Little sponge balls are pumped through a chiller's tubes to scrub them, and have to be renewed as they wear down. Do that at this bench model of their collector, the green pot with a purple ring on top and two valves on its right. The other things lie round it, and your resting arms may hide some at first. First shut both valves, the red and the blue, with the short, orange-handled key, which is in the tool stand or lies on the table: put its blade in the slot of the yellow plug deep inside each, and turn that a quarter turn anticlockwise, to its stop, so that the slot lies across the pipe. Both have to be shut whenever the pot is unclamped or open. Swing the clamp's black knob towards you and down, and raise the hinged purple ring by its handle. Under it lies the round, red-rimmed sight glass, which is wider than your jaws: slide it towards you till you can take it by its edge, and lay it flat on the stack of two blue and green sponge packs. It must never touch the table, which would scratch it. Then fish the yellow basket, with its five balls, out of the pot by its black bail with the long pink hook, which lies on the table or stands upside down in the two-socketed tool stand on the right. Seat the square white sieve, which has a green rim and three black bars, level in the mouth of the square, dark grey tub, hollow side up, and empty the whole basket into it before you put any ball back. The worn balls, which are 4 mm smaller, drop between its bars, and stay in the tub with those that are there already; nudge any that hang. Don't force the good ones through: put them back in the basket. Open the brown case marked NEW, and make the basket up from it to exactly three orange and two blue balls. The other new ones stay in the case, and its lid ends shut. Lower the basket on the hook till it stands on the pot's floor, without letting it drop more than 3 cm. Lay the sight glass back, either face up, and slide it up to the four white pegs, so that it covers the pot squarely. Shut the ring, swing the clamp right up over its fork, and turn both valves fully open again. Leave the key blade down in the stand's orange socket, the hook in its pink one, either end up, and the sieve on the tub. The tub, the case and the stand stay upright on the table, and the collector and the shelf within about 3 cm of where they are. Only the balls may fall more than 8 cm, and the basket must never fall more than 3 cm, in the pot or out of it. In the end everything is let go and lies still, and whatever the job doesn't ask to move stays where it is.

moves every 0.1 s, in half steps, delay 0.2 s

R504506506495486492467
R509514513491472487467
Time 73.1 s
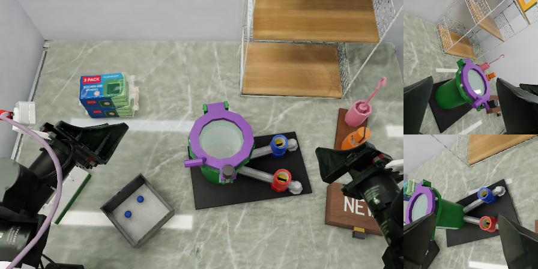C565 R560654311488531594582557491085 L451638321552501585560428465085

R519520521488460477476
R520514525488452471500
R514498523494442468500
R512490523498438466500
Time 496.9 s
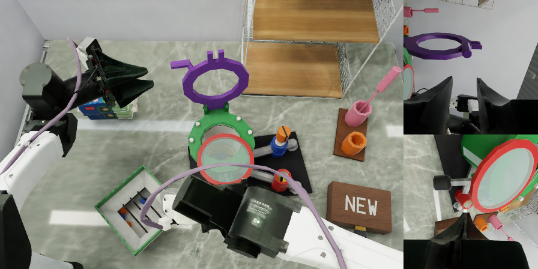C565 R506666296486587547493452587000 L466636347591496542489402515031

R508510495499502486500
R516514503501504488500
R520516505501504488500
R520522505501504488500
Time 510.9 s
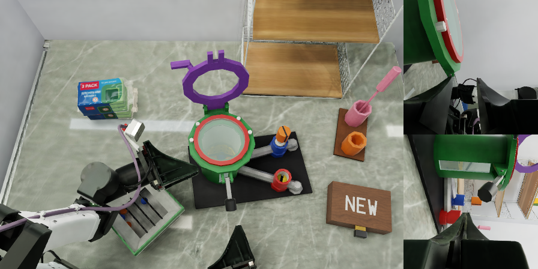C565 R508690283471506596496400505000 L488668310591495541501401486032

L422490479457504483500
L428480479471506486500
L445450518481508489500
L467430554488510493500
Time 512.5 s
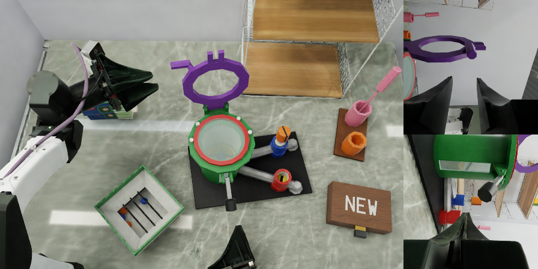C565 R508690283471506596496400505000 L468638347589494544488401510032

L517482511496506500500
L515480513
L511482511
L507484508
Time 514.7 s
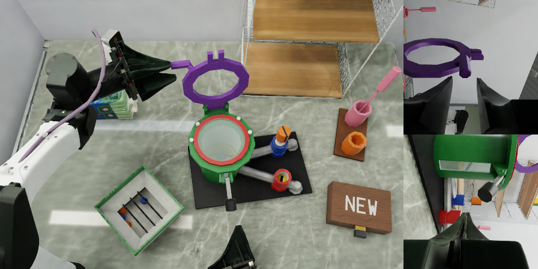C565 R508690283471506596496400505000 L479634350592495539489402514032

L518496495514492505491
L513498461529492510493
L510498433539492513500
L500498436533492512500
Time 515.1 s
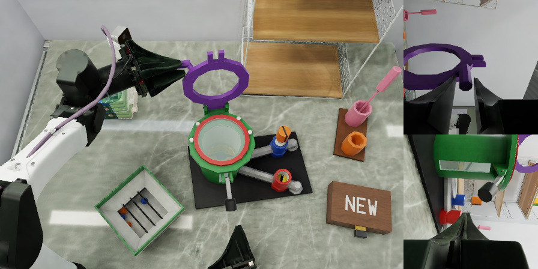C565 R508690283471506596496400505000 L482634351592495540490401511023

L503502424539494513500
L501508426543492513500
L498518444535492512500
L500518438541492511500
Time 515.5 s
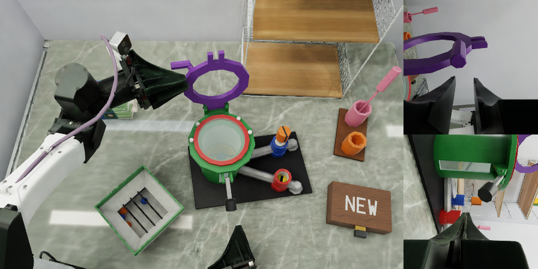C565 R508690283471506596496400505000 L484634341591494540496400495023

L500516436549492513500
L501534424555490514500
L503538416561490516500
L501542426563490516500
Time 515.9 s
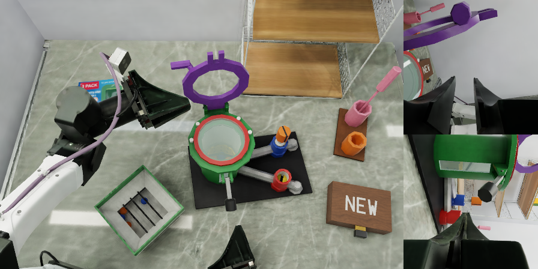C565 R508690283471506596496400505000 L485639331591495540503402481023

L500552436563490514500
L496538462549490511500
L496544468549490511500
L494544470551490509500
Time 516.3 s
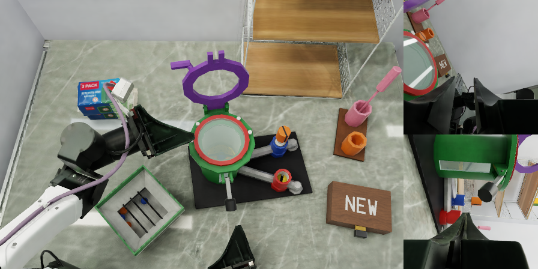C565 R508690283471506596496400505000 L487647318592493539511410459023

L494538470545492507500
L494538474541494507500
L495528486540492505500
L493520492534494502500
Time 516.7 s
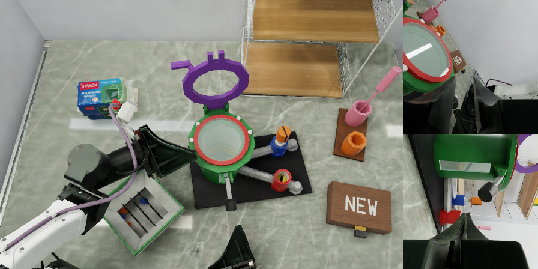C565 R508690283471506596496400505000 L488656313592493538517419444023

L495530492528494504500
L494530494524494502500
L494524494522494503500
L494524494518494503500
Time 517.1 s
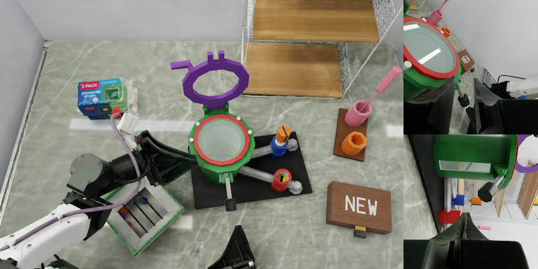C565 R508690283471506596496400505000 L488660312592491538520427435023

L494518498514494501500
L494518496512496501500
L494524496508496501500
L494524496508496503500
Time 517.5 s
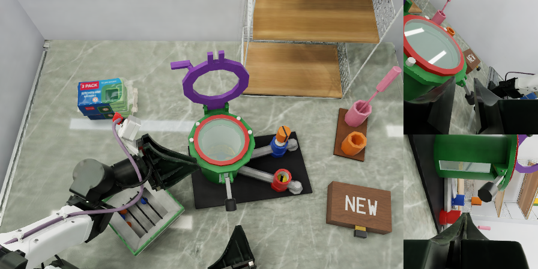C565 R508690283471506596496400505000 L488663311592490538522432430023

L494524494508496503500
L494520494506496502500
L494516494506496502500
L494510496
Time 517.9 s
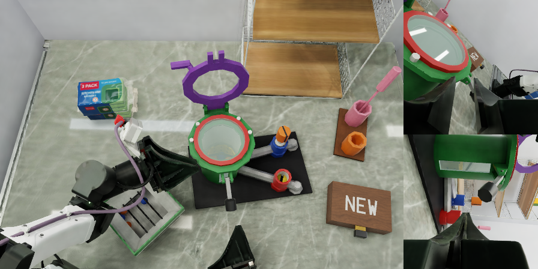C565 R508690283471506596496400505000 L488666311592491538523433429023

L494506496
L492506497
L492506497
L494504496
